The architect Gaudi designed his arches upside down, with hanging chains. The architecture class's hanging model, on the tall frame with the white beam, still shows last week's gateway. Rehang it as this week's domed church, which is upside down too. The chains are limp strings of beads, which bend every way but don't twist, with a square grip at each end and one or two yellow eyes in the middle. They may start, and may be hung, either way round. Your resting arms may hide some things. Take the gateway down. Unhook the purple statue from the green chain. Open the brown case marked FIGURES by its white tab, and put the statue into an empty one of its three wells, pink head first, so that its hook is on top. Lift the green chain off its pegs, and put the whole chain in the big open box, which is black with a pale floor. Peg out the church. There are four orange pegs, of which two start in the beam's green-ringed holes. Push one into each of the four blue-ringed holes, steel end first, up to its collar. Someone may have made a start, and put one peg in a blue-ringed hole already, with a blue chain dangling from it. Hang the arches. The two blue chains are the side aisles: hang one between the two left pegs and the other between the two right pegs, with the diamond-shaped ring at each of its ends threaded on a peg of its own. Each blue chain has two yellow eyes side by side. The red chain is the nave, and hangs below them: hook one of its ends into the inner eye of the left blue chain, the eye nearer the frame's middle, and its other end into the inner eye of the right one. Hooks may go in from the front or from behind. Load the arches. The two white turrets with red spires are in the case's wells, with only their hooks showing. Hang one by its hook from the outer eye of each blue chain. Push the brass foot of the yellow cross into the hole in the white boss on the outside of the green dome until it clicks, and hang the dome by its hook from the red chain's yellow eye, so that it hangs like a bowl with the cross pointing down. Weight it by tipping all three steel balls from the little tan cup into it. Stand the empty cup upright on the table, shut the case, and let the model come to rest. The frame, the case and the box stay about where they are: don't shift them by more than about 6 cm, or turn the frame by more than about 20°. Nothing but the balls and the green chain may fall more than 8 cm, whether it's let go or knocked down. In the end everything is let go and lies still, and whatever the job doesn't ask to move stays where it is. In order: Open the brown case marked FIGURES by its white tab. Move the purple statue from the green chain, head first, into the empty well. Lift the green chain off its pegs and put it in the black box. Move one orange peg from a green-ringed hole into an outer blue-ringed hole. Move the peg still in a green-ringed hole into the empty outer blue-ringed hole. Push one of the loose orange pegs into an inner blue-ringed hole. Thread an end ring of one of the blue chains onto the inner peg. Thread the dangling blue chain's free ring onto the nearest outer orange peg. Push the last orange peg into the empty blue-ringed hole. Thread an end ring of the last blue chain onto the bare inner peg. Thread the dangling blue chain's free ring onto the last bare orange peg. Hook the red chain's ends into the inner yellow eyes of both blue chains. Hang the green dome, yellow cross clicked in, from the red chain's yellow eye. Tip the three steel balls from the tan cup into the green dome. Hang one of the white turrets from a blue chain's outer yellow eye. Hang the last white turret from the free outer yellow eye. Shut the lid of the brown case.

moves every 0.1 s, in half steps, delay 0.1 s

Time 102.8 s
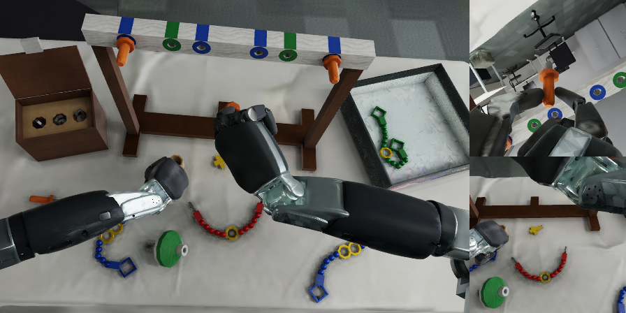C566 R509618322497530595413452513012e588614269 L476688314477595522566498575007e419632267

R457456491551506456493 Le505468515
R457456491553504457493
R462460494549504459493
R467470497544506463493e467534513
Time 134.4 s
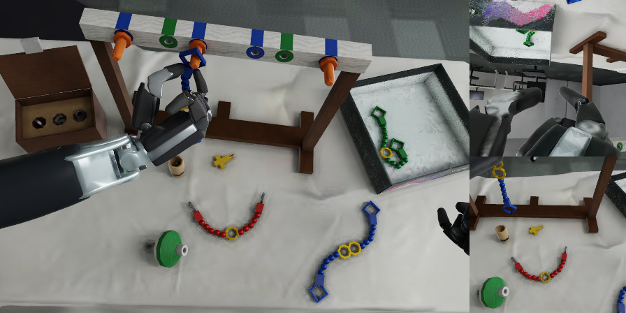C566 R601641292481556581404508473022e611577213 L492610334526468591593533485012e415605269

L504502505
L502504508
L504504509
L505504507
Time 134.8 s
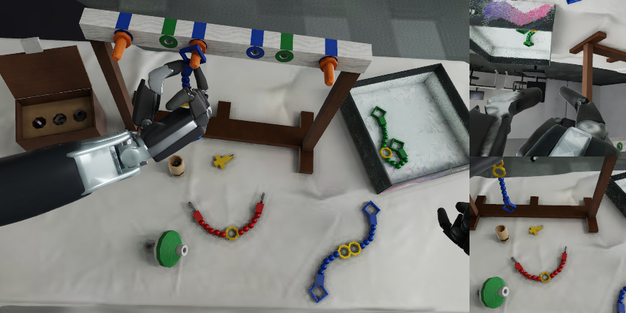C566 R601641292481556581404508473022e611577213 L492610336526468591593533485012e415605270

L504504505
L502506504
L504508505
L505508503
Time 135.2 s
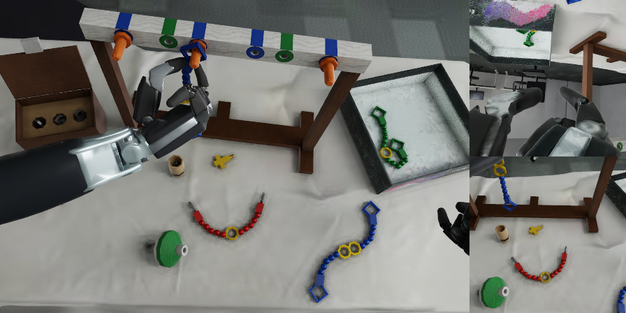C566 R601641292481556581404508473022e611577213 L493611337526467591593533485012e416605270

L503506499
L503504499
L503504499
L503504499
L503504499e502492501
L503504499e502492501
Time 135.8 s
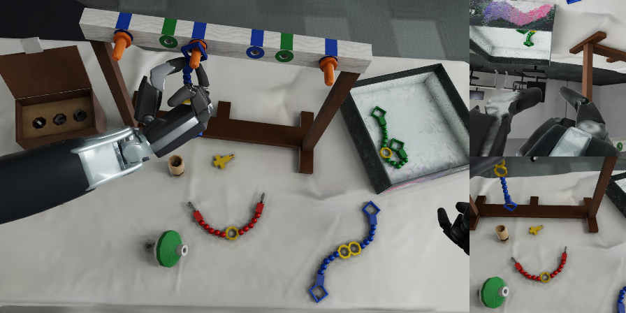C566 R601641292481556581404508473022e611577213 L493611337526468591593533485012e416605270

hold
hold
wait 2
L500500500500500500517
L500500500500500500517
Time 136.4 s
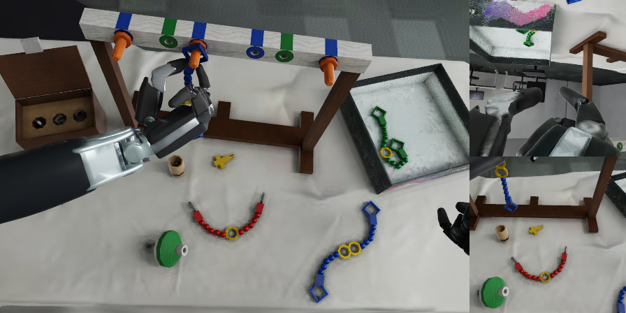C566 R601641292481556581404508473022e611577213 L493612337527468591593533485012e417605270

L500500500500500500512
hold
hold
hold
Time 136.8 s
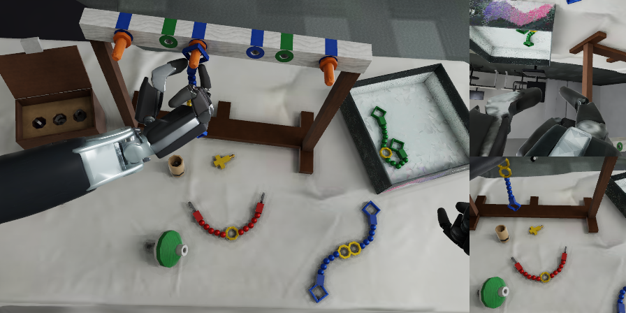C566 R601641292481556581404508473022e611577213 L493611337527468591593533485017e417605270

hold
L500500500500500500527
L500500500500500500527
L500500500500500500514
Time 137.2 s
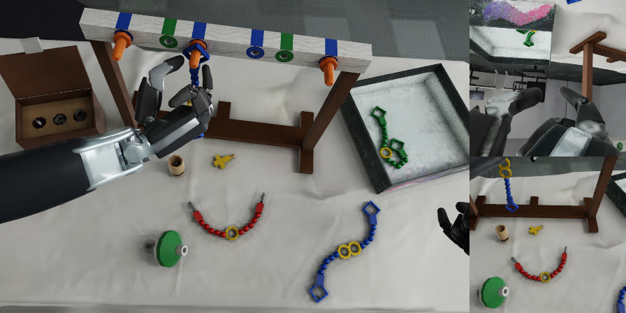C566 R601641292481556581404508473022e611577213 L493611337527468591593533485034e417605270

L500500500500500500505
hold
hold
hold
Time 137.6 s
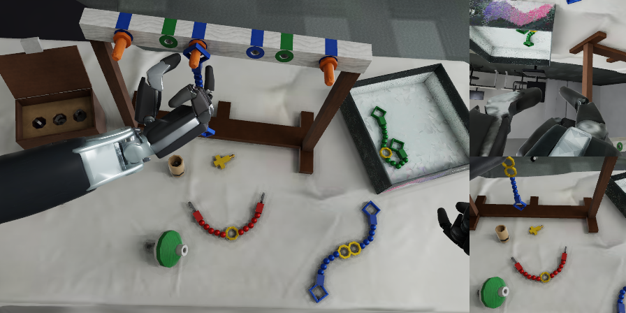C566 R601641292481556581404508473022e611577213 L493611337527468591593533485040e417605270

hold
hold
hold
hold
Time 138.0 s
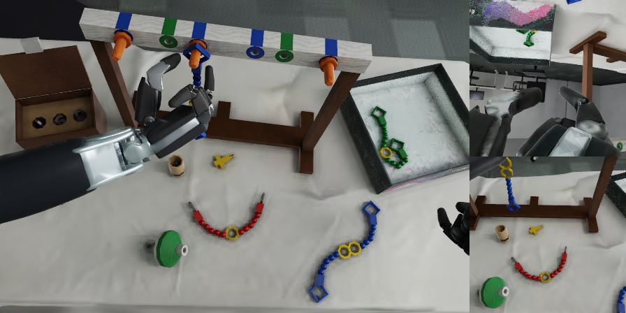C566 R601641292481556581404508473022e611577213 L493611337527468591593533485040e417605270

hold
hold
hold
hold
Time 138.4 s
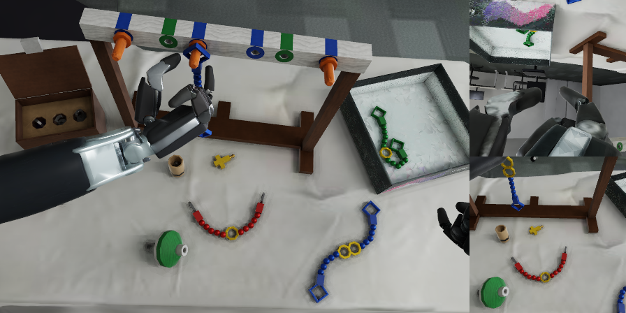C566 R601641292481556581404508473022e611577213 L493611337527468591593533485040e417605270

hold
hold
hold
hold
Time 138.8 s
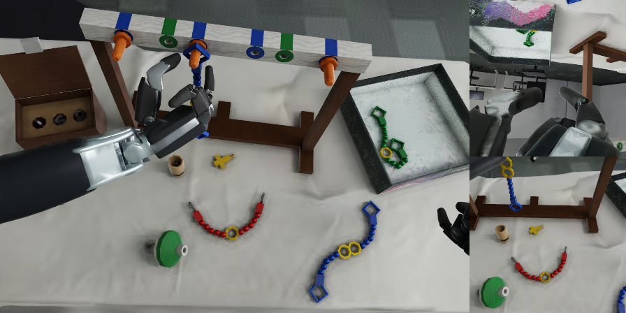C566 R601641292481556581404508473022e611577213 L493611337527468591593533485040e417605270

hold
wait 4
L497502489
L496504479
L494508471
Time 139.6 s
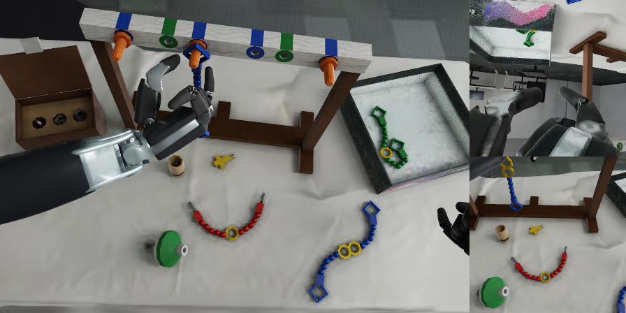C566 R601641292481556581404508473022e611577213 L493612335526467591593533485040e415604270

L493508468
L492506458
L491506448
L493524452497498498500
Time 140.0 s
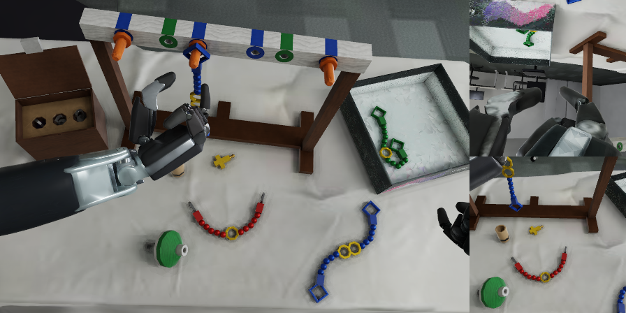C566 R601641292481556581404508473022e611577213 L491613327526467591593533485040e412605268

L494540459491498495500
L501580482482496487496
L506614501474492481500
L511630509468490479500
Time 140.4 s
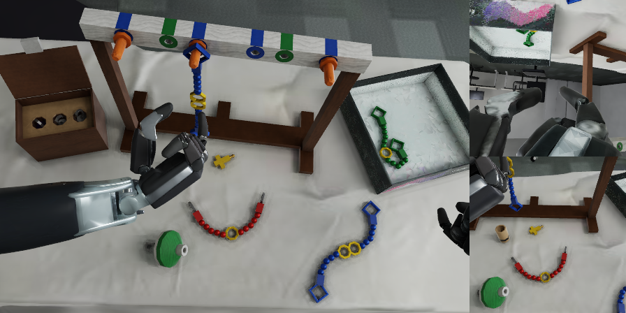C566 R601641292481556581404508473022e611577213 L491624322521474594596524485040e412610267

L510628510469490477500
L509614508474492481493
L507602504477492484493
L505580503482494487500e519564488
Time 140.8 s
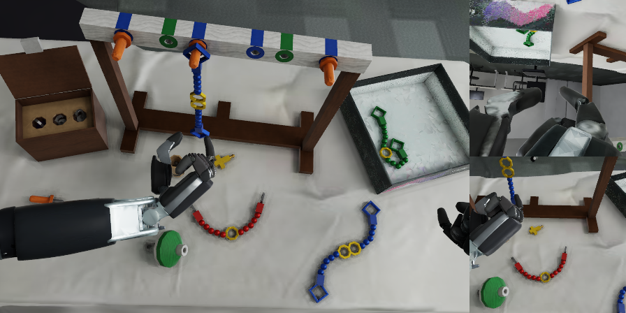C566 R601641292481556581404508473022e611577213 L493649325512491599599506489037e418624269

L505564503485496489500e515556486
L502542504491496492500
L503526502494498494500
L502510501
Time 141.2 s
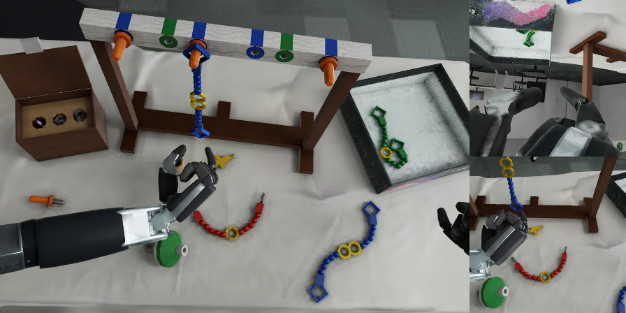C566 R601641292481556581404508473022e611577213 L493661325508499600600499492036e421633267

hold
hold
hold
L503500511
L503500523
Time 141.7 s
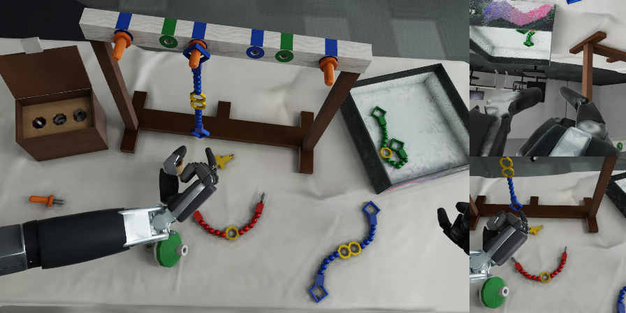C566 R601641292481556581404508473022e611577213 L494662326508500600600498492036e422634267

L503498539
L505498551
L503498546
L503496534
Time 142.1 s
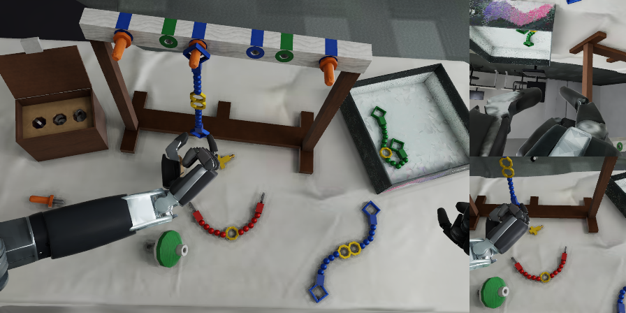C566 R601641292481556581404508473022e611577213 L494662334508500600600498492036e425634269

L504498525
L503498518
L502498508500500500487
L501498503500500500487
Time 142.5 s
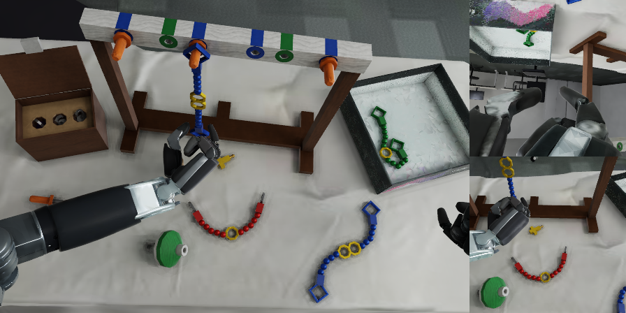C566 R601641292481556581404508473022e611577213 L494662339508500600600498492032e427634270

hold
hold
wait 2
L502498501500500500491
L502500501500500500491
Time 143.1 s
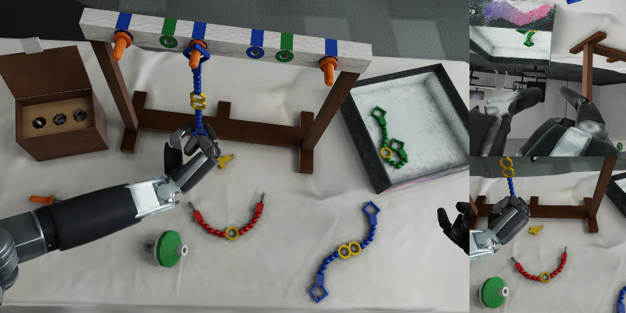C566 R601641292481556581404508473022e611577213 L494662339508500600600498492020e427634270

hold
hold
hold
hold
L500500500500500500490
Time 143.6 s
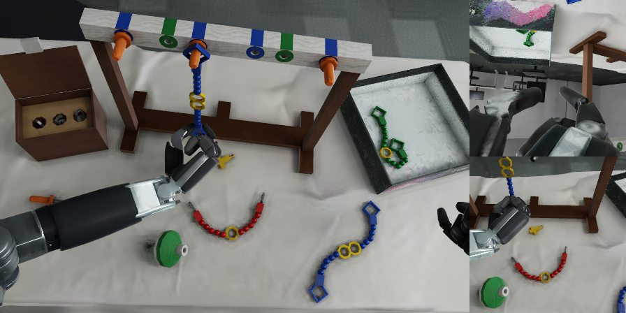C566 R601641292481556581404508473022e611577213 L495662339508500600600498492014e428634270

L500500500500500500490
L500500500500500500493
L500500500500500500493
L500500500500500500493
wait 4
L498498499500500507493
L494496499502502513493
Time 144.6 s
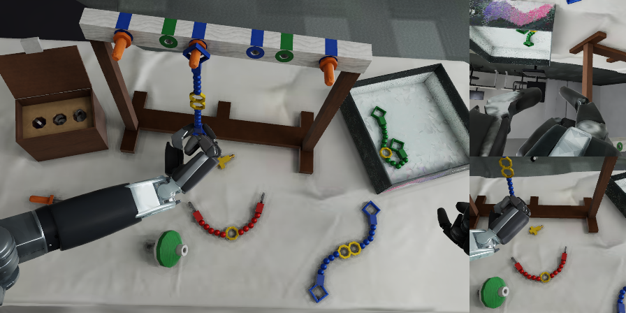C566 R601641292481556581404508473022e611577213 L495662339508500600600499492013e427634270

L485492498501504526493
L480490498500504539493
L476484498502504552493
L474482497503506559493
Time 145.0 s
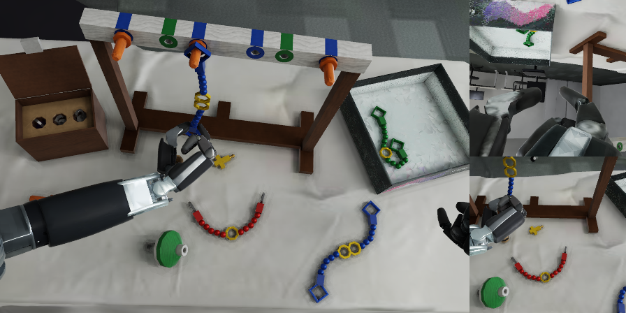C566 R601641292481556581404508473022e611577213 L492660339510502599597522490013e425628271

L471478497503508562493
L471478497503508562493
L470470496503506562493
L468462495503506562493
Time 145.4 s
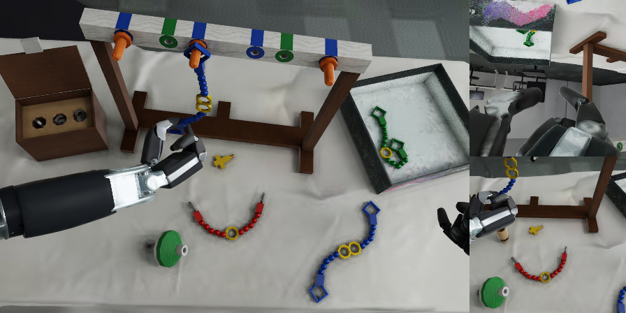C566 R601641292481556581404508473022e611577213 L486657338513507599576564486013e421616272

L466448494503506562493
L466440492502506564493
L470436492503506562493
L473434491503506562493
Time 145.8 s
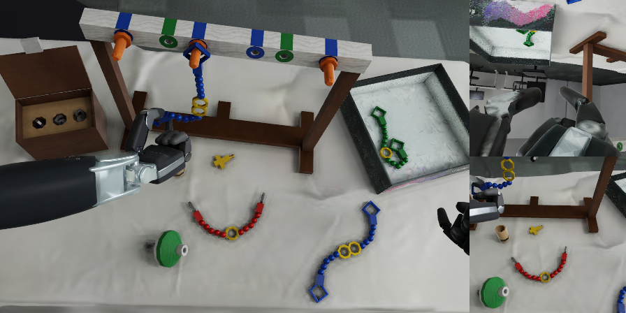C566 R601641292481556581404508473022e611577213 L479647336513512598537591484013e419600271

L475420488502506552493
L478408487503504543493
L484396484503504534493e515396458
L491386479503504527493e518394448
